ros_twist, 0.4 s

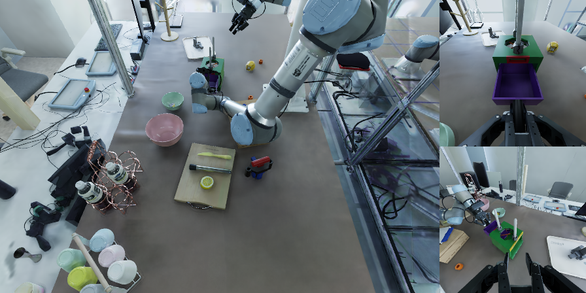R 340 -287 291, 63 33 -71, 46 -89 -1, 42. L 493 24 75, -9 -64 -76, -99 13 1, 23. Camera 397 1114 1000, 1 -59 -81, -100 -2 1

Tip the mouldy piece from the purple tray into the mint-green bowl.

right_twist: {linear: {x: 0.000, y: 0.000, z: 0.000}, angular: {x: 0.00, y: 0.00, z: 0.00}}
right_gripper: {position: 0.042}
left_twist: {linear: {x: -0.018, y: -0.134, z: -0.006}, angular: {x: 0.00, y: 0.00, z: 0.00}}
left_gripper: {position: 0.000}
